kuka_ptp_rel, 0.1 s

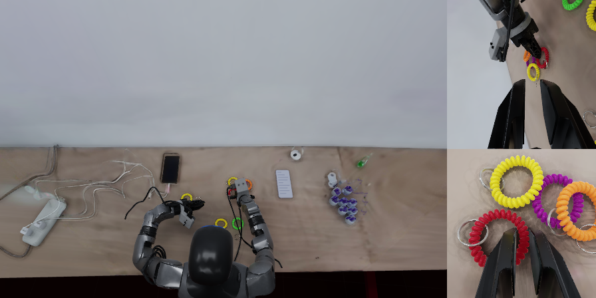R joints -53 -14 20 36 29 41 -1, 407 -75 11, 65 24 -72, 35 -94 0, 11. L joints -28 48 -9 11 24 -55 -36, 295 79 123, 37 -85 -37, -33 26 -91, 14. Camera -92 -14 1211, 52 2 -85, 6 -100 2

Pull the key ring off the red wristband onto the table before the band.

R: PTP_REL {A1 2.49, A2 -0.91, A3 -1.80, A4 -8.16, A5 2.67, A6 5.28, A7 -2.11}
R: GRIP(0.0)
L: PTP_REL {A1 0.24, A2 -0.50, A3 -0.09, A4 -0.55, A5 0.54, A6 0.47, A7 0.09}
L: GRIP(14.3)
